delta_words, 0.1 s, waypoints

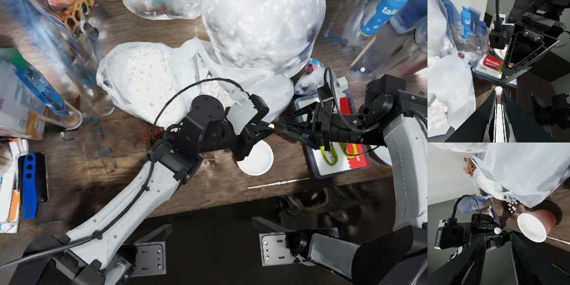R 162 569 149, -88 45 18, 40 88 -25, 42. L 120 584 144, 91 36 21, 36 -41 -84, 11. Camera 762, 1 98 19, 100 -1 0

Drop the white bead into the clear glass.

R right 1 near 1 tipaway 0 open 1 L left 2 away 1 tipaway 0 close 2
